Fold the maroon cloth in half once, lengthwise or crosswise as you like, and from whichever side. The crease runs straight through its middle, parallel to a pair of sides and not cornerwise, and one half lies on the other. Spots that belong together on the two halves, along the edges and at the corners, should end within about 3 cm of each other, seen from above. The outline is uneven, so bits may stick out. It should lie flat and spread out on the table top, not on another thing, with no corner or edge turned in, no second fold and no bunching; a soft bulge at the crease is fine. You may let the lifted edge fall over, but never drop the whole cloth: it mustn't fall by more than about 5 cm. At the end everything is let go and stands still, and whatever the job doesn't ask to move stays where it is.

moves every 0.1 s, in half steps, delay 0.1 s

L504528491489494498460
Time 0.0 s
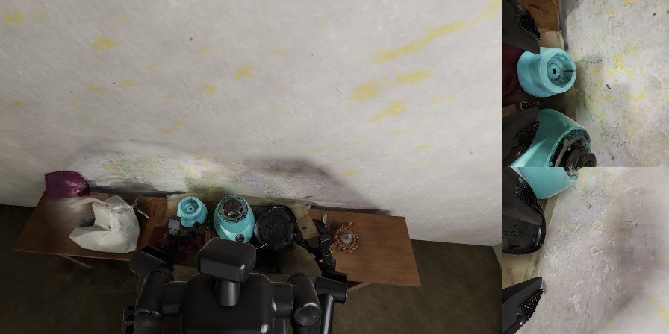C557 R571799370473526593596501528082e562779229 L433801370510559580599503485082e410789253

L507558480479486497460
L513544486485490496460
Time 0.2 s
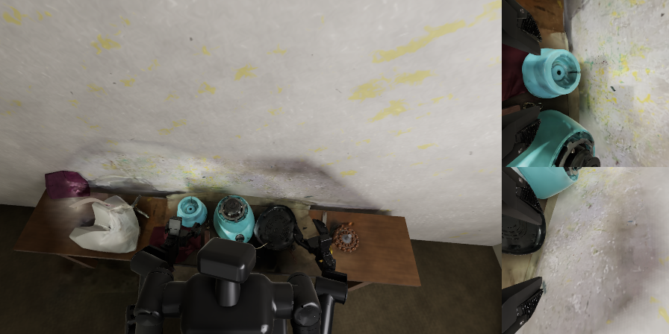C557 R571799370473526593596501528082e562779229 L432805369507563577599503489072e413790254

L514542488486490495464e528510512
L508558482481486496481e524508515
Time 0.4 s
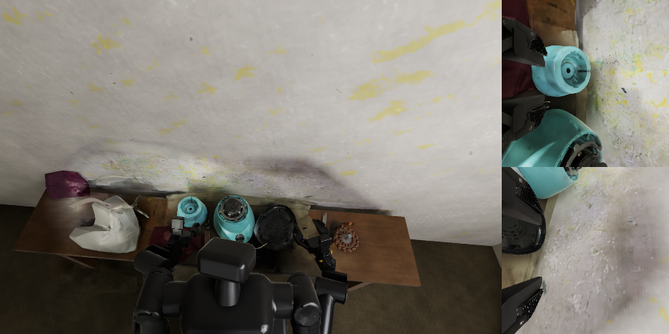C557 R571799370473526593596501528082e562779229 L433810367505567574600501492043e418792255

L511546485483492496490
L511540487485492497500
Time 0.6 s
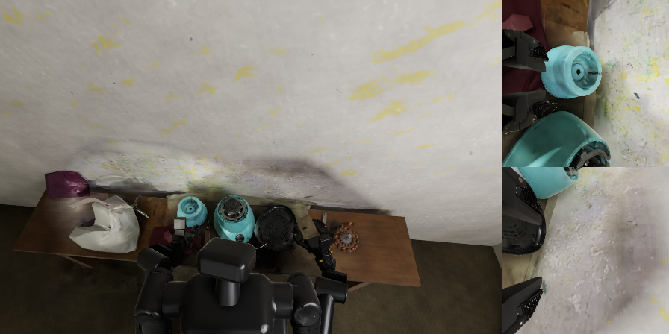C557 R571799370473526593596501528082e562779229 L434816365502572569600500497031e420793256

L505544486485488497500
L513548485485490496500
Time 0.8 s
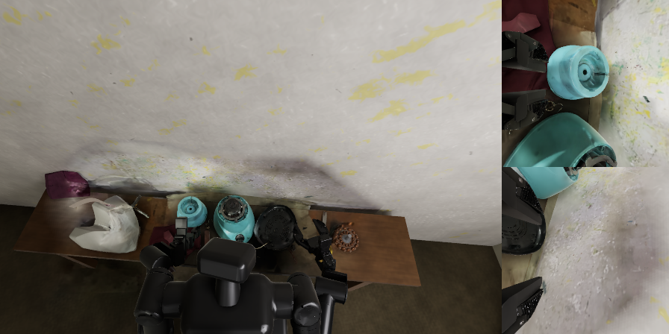C557 R571799370473526593596501528082e562779229 L434819364500575566600499501029e422793258

L508528492491494498500
L509522494491496498500e491500504
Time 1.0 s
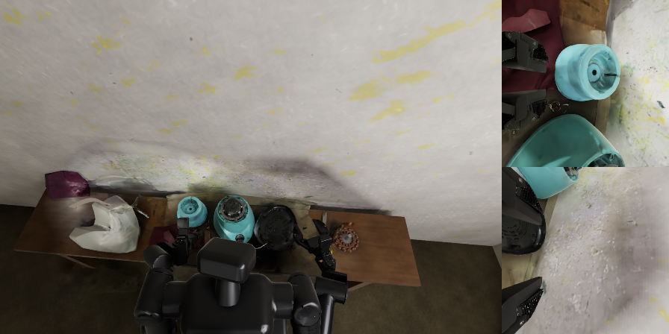C557 R571799370473526593596501528082e562779229 L435824363499578562600498504029e424794258

L504522493491494498500e485500506
L504524493491496498500
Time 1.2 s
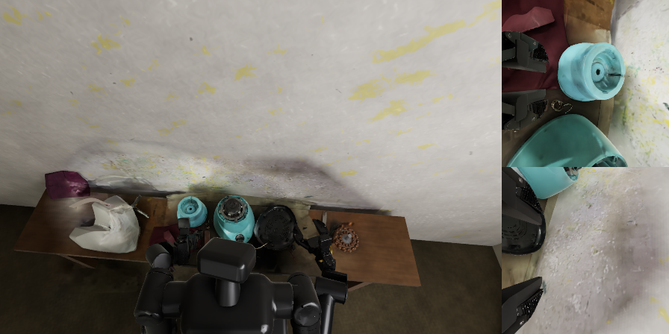C557 R571799370473526593596501528082e562779229 L436826362498580560600498506029e423794258

L504520493494496499500
L505516495496498499500e482498500
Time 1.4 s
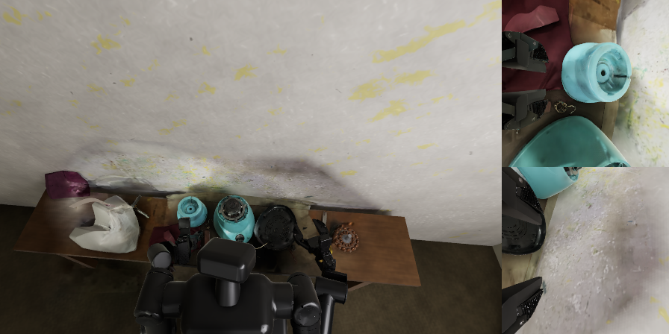C557 R571799370473526593596501528082e562779229 L436828361497582557600498508029e423794259

L503514495496498499500e469494499
L500516492494498499500
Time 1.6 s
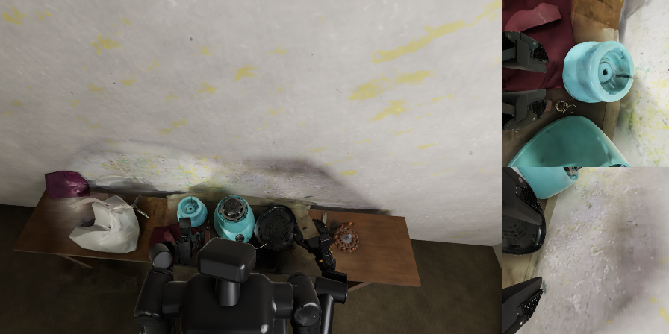C557 R571799370473526593596501528082e562779229 L436829361497582557600497509029e422794259

L502516493494498499500
L503514495496496499500e471494501
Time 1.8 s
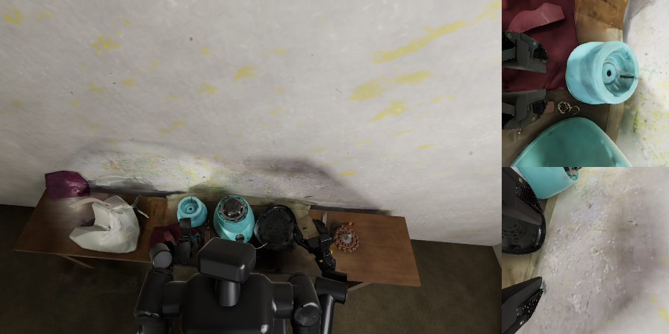C557 R571799370473526593596501528082e562779229 L436831360497584555600498510029e420793259

L504508499e467494500
L501506496
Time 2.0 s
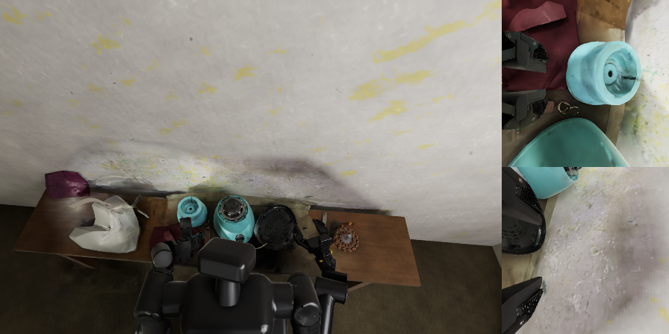C557 R571799370473526593596501528082e562779229 L437831360496584554599497511029e418793259

L501502498
hold
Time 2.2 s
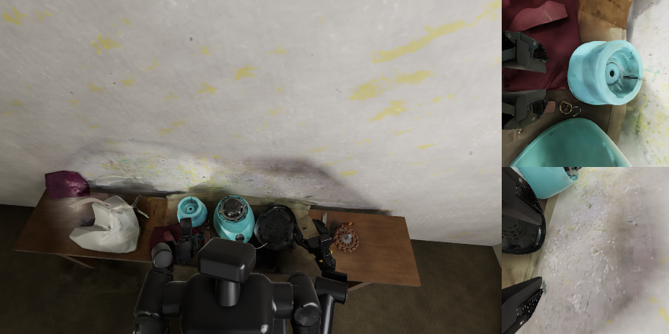C557 R571799370473526593596501528082e562779229 L437832360496584554599497511029e417793259

hold
L503518495499502494500
L505530495500502490500
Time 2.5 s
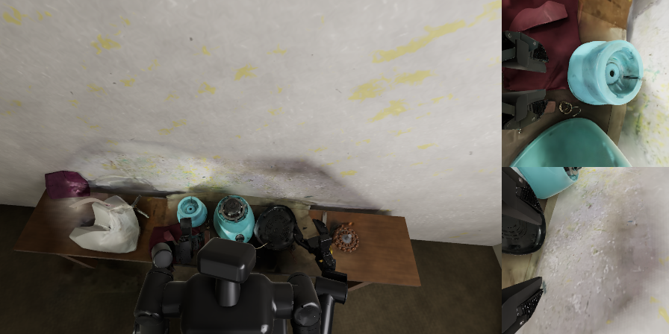C557 R571799370473526593596501528082e562779229 L437832360497584554599496511029e416793258

L500534492500500492500e448478472
L502526491500500492500e447476478
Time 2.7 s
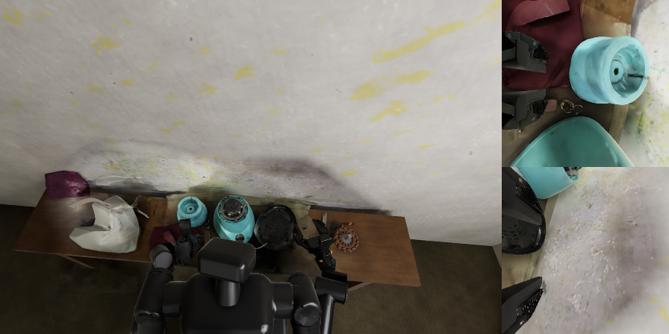C557 R571799370473526593596501528082e562779229 L438835360501584554599492511029e413791256

L503524489499500494500
L502518493499500496500
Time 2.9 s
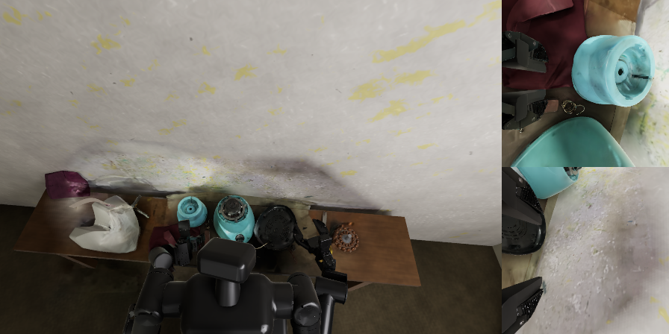C557 R571799370473526593596501528082e562779229 L438837359503584554599489511029e409789254

L503516495501500496500
L501516496501500496500e479488491
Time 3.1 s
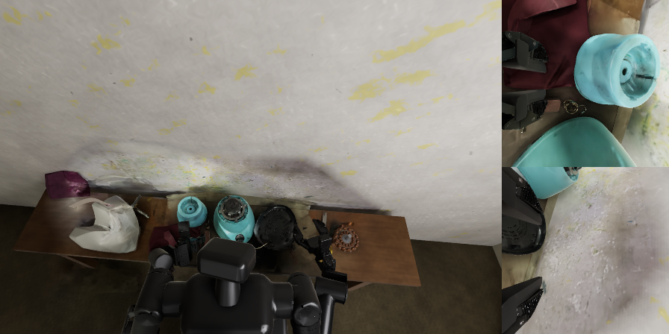C557 R571799370473526593596501528082e562779229 L439839359505584554599488511029e408788253

L502516493499500496500e480488493
L503516495499500494500
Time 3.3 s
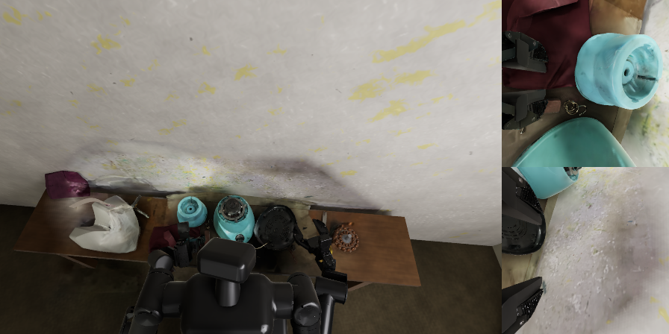C557 R571799370473526593596501528082e562779229 L439840359506583555598486511029e406787252

L503510497
L497504497
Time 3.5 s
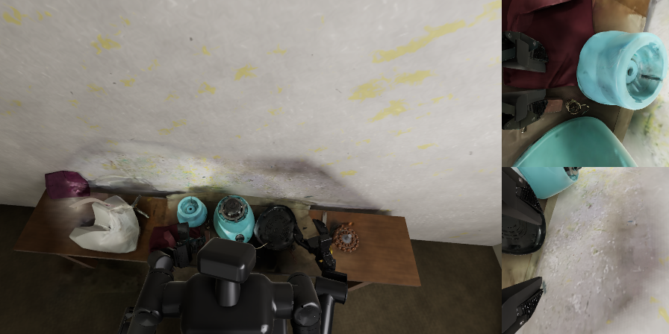C557 R571799370473526593596501528082e562779229 L439841359508583555598484511029e405787251

hold
hold
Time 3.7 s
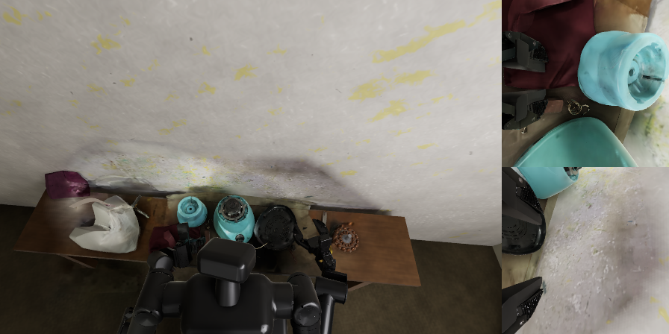C557 R571799370473526593596501528082e562779229 L439842358508584554598484511029e405787251

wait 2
L500500500500500500471
L500500500500500500471
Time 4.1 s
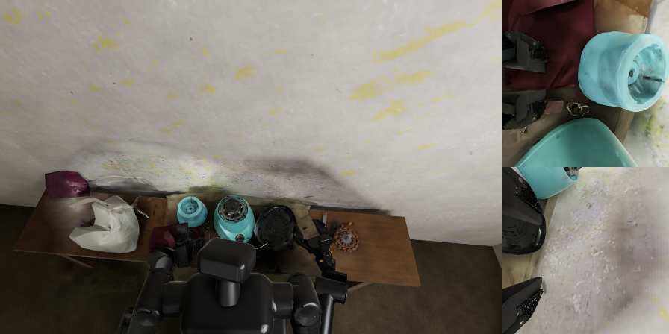C557 R571799370473526593596501528082e562779229 L439842358508584554598484511025e405787251

L502502500500502500480
L498504499499500502492
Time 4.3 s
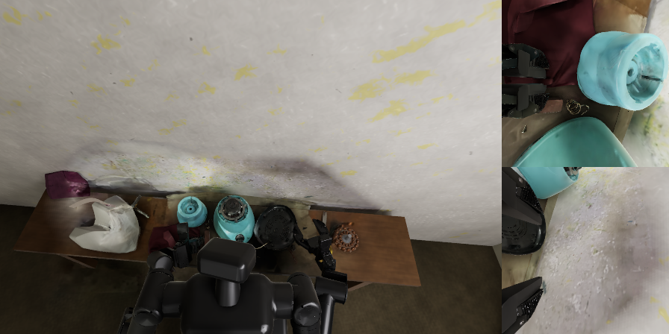C557 R571799370473526593596501528082e562779229 L439841358508583555598484511009e405787251

L500502498499500502492
L502500500500500500492
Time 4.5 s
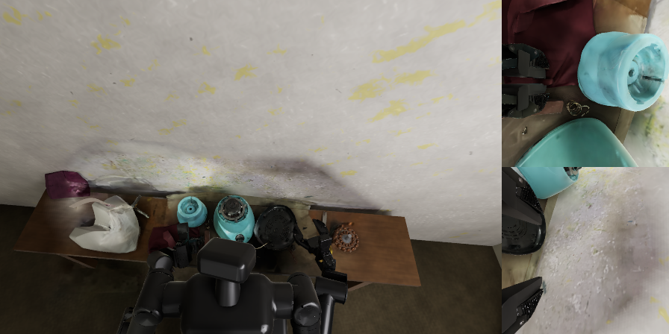C557 R571799370473526593596501528082e562779229 L439842358507584554598485511009e405787251

L493466498
L482432494
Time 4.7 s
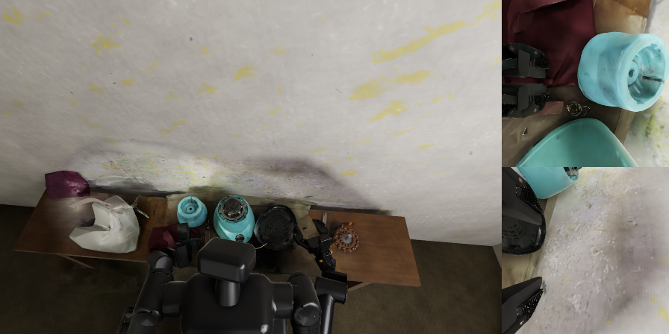C557 R571799370473526593596501528082e562779229 L439841358507584554598485511009e405787251

L456406498
L436402501
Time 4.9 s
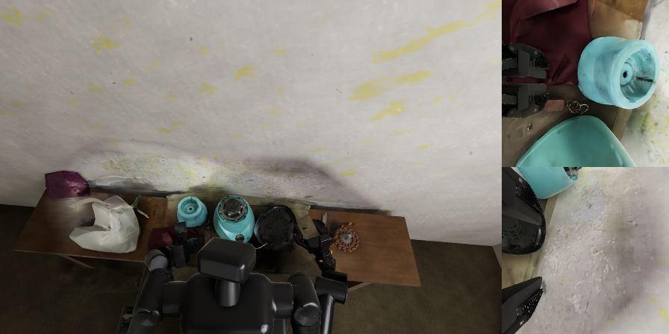C557 R571799370473526593596501528082e562779229 L437834356508584553598484510009e404786252

L452438506
L481476507
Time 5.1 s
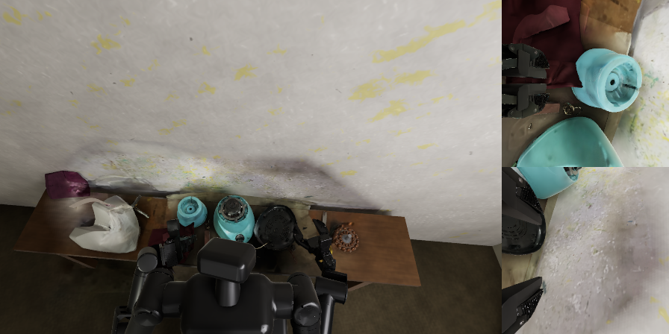C557 R571799370473526593596501528082e562779229 L431826356508584553598484511009e401785253

L500494502
L500494502
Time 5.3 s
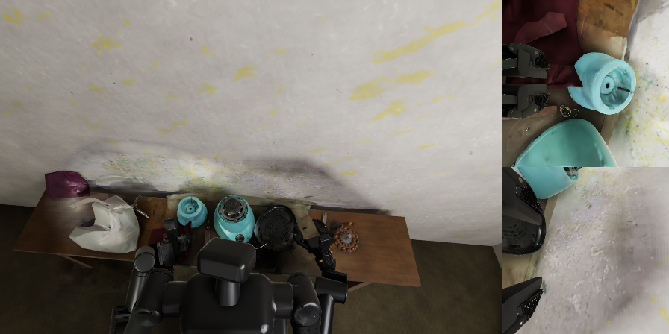C557 R571799370473526593596501528082e562779229 L430824356508584554598484511009e400785253

L500494502
L500494502
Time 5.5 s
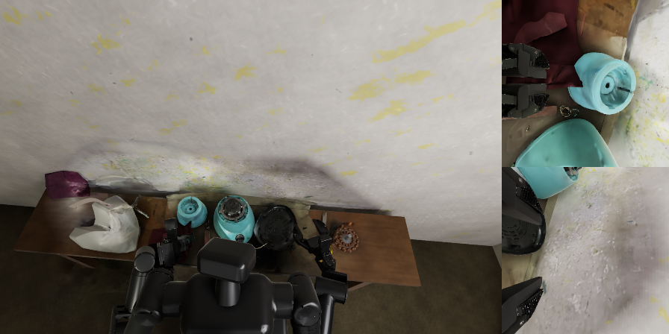C557 R571799370473526593596501528082e562779229 L430824356507584554598484511009e400785253

L499496502
hold
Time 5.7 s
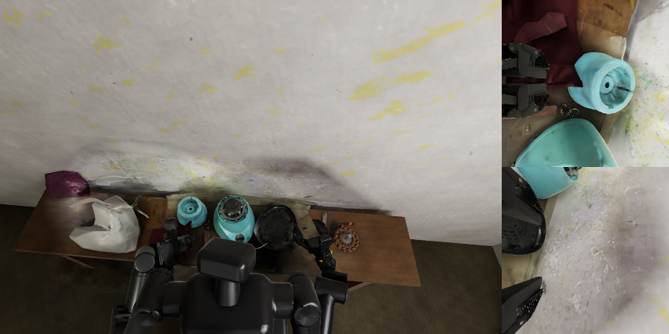C557 R571799370473526593596501528082e562779229 L430824356507584554598484511009e400785253

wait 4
L475464498
L449428494
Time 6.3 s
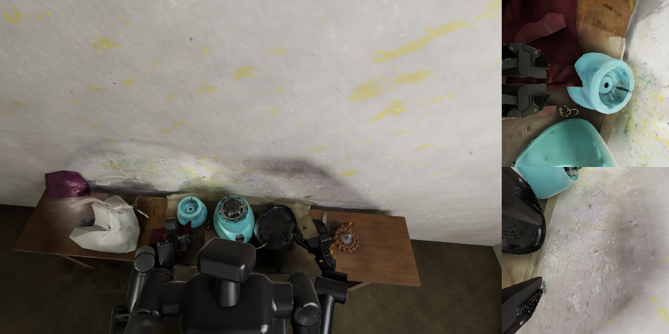C557 R571799370473526593596501528082e562779229 L429823356508584554598484510009e398784254

L423420496501502504492
L416428494499504506492e409428499
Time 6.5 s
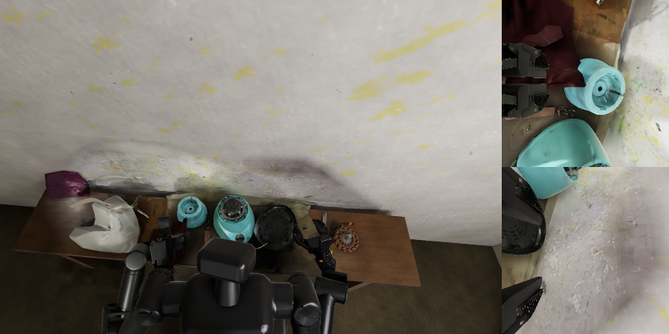C557 R571799370473526593596501528082e562779229 L424815356508584554598484510009e391780255

L414456494500504508492e430434492
L419478495500504508492
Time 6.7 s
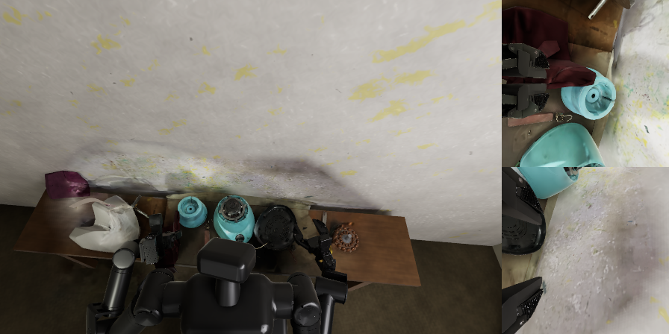C557 R571799370473526593596501528082e562779229 L416808355508584554599486507009e384774255

L431492494498502507492
L434508500499504506492
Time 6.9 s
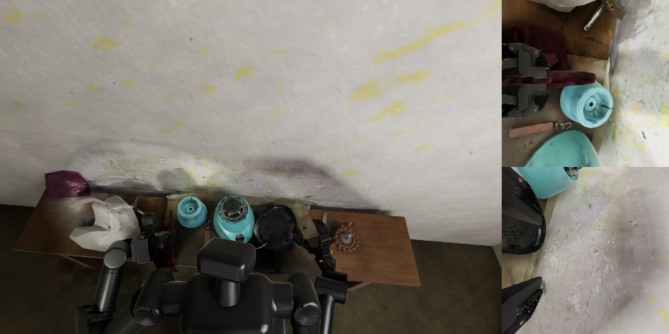C557 R571799370473526593596501528082e562779229 L409806355507584554599489506009e380770254

L433524502499506506492
L435526505499502504492e491484488
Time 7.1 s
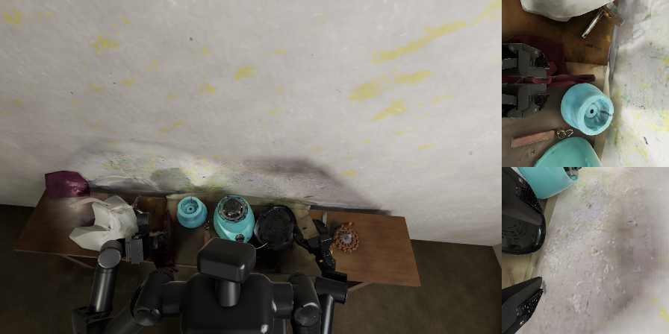C557 R571799370473526593596501528082e562779229 L402807354506584553600491503009e379769254

L446534507501502504492e492486485
L445552503498504509492
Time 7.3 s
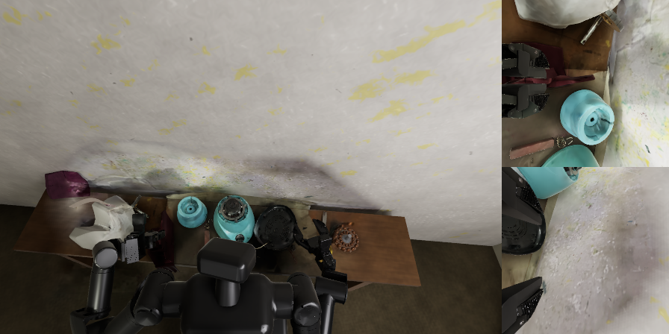C557 R571799370473526593596501528082e562779229 L397810356506584554600492501009e379769254

L455554501498504507492
L461552508499504506492
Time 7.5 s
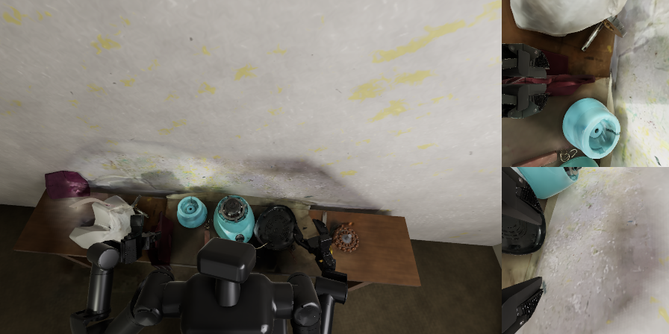C557 R571799370473526593596501528082e562779229 L391815356505585553600495499009e380770253

L465552507499504506492e475458473
L469550501e465444474
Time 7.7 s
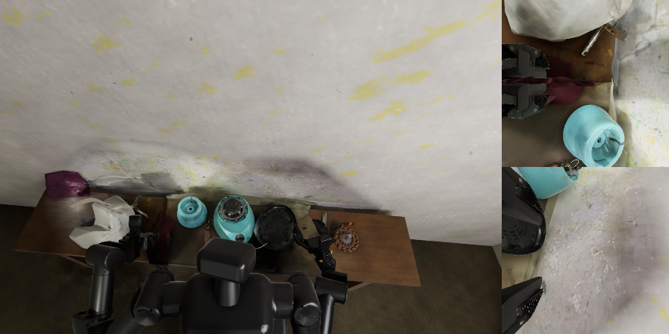C557 R571799370473526593596501528082e562779229 L387820358504584554600497498009e380769252

L477540491
L484536492496502501492
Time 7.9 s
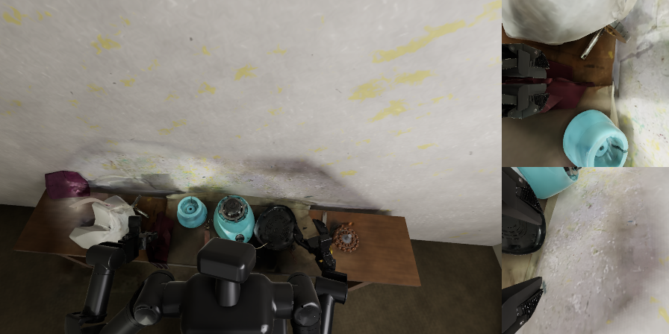C557 R571799370473526593596501528082e562779229 L385824358503584554600498497009e377764250

L485532497
L485532496
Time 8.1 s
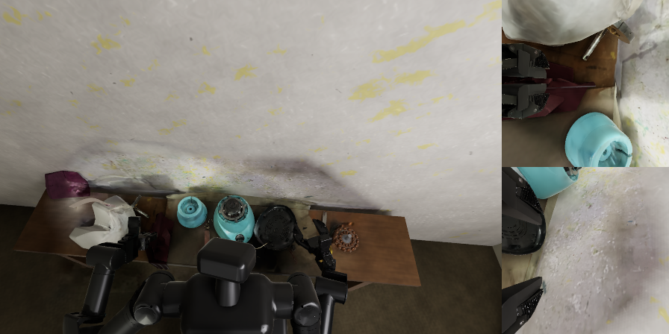C557 R571799370473526593596501528082e562779229 L383826359503584554600499496009e376763249

L489530490496500501492
L491530490
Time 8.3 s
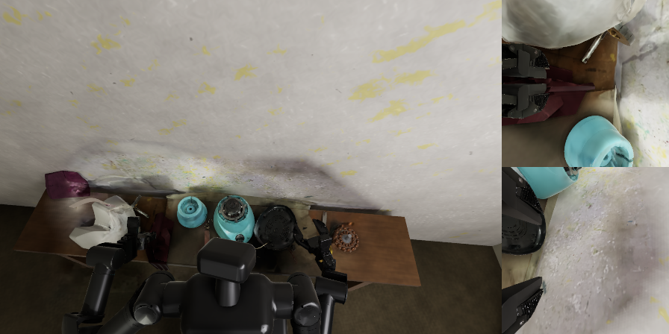C557 R571799370473526593596501528082e562779229 L381827360503584555600499496009e376762249

L495530487
L499530486496502499492
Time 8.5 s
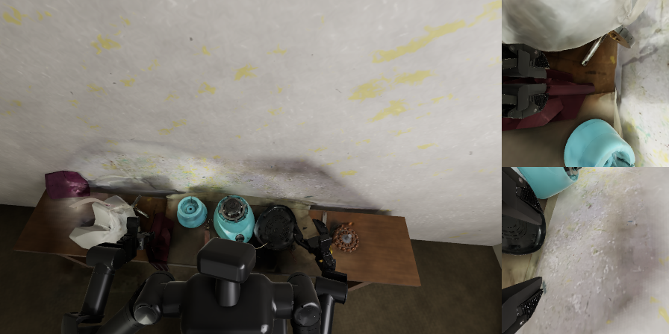C557 R571799370473526593596501528082e562779229 L380828360502583555600500496009e375762249

L503528485
L498522490
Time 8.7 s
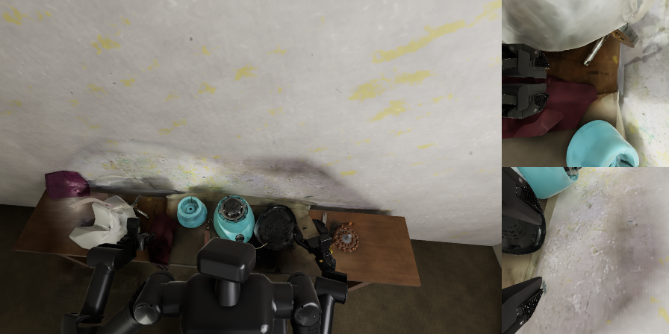C557 R571799370473526593596501528082e562779229 L380831359503584554600500495009e375761249

L493514496
L497510495
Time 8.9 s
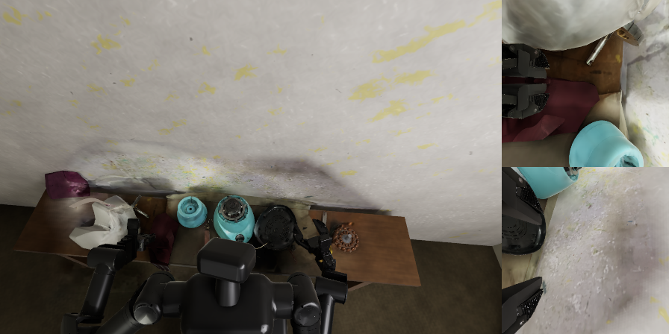C557 R571799370473526593596501528082e562779229 L379832359503584554600500495009e375761249

L499506496
L499506496
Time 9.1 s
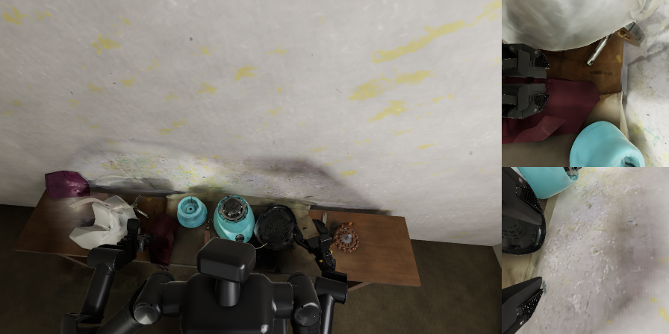C557 R571799370473526593596501528082e562779229 L379832359503584554600500495009e375761249

L499506496
L499506496
L500504498
hold
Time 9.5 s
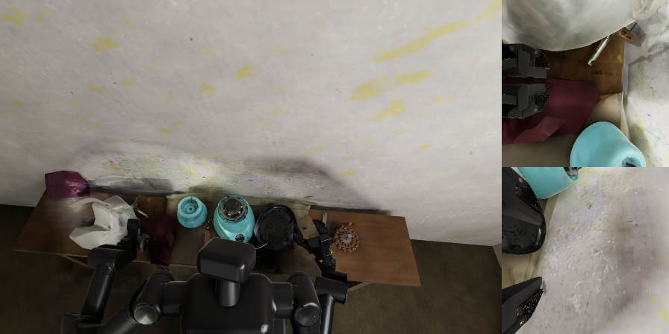C557 R571799370473526593596501528082e562779229 L379833358503584553600500495009e375761249

hold
hold
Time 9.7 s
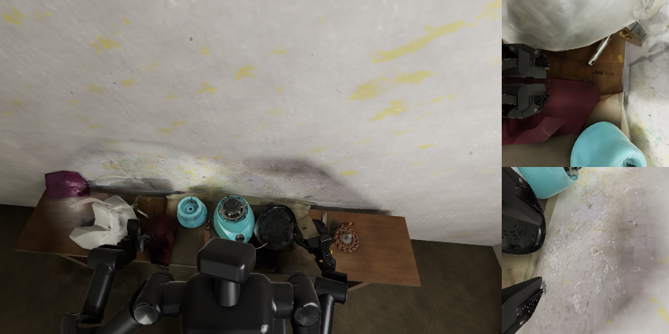C557 R571799370473526593596501528082e562779229 L379833358503585553600500495009e375761249

hold
L500498500500500500523
L500496500500500500523
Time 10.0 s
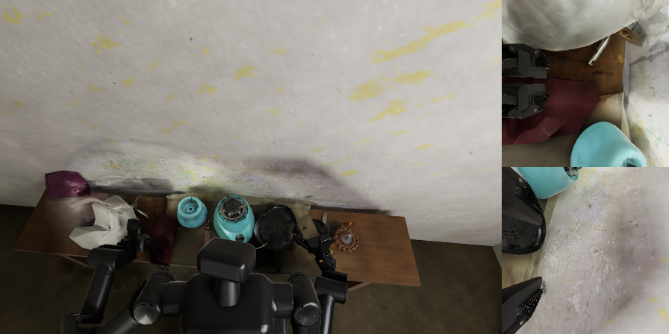C557 R571799370473526593596501528082e562779229 L379833358503585553600500495010e375761249

L504468499500500500520
L508440498500500502508
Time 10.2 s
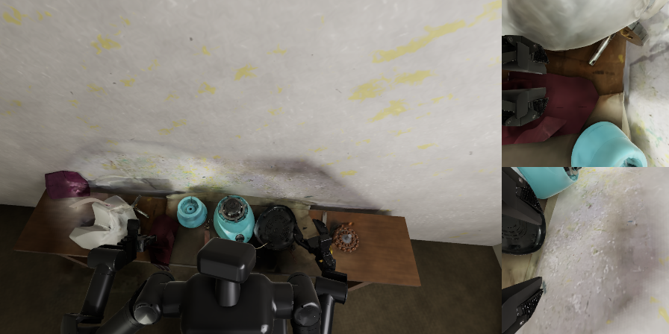C557 R571799370473526593596501528082e562779229 L380832358503585552600499495026e375761249

L518408498
L530396489
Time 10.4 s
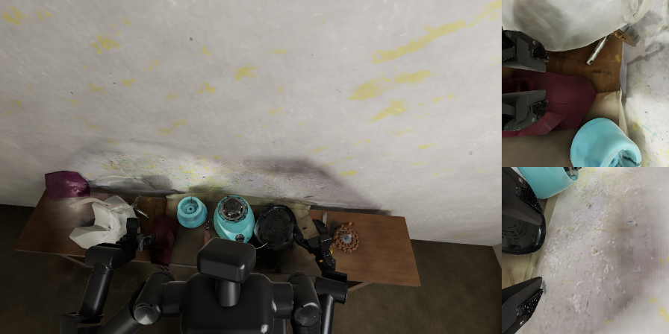C557 R571799370473526593596501528082e562779229 L381826357503585552600500495031e375761249

L520430497e494494501
L503472505e491486498
